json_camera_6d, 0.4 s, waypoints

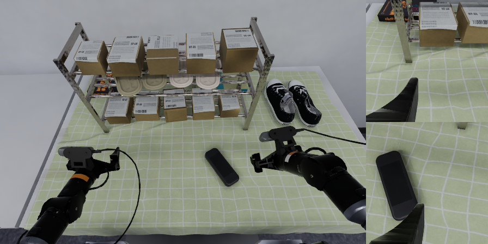R 273 110 626, -7 8 99, 98 -17 8, 99. L -267 96 644, 3 -47 88, 100 0 -3, 99. Camera 749, -3 -58 -82
{"right": {"position": [0.273, 0.110, 0.626], "rotation": [-0.178, -0.982, 0.067, 0.981, -0.172, 0.084], "gripper": 0.099}, "left": {"position": [-0.267, 0.096, 0.644], "rotation": [-0.013, -0.884, -0.468, 0.999, 0.003, -0.035], "gripper": 0.099}}

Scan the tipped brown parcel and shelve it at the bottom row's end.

{"right": {"position": [0.281, 0.110, 0.620], "rotation": [-0.150, -0.988, 0.021, 0.986, -0.149, 0.071], "gripper": 0.100}, "left": {"position": [-0.261, 0.115, 0.639], "rotation": [-0.002, -0.906, -0.423, 0.998, 0.022, -0.052], "gripper": 0.099}}
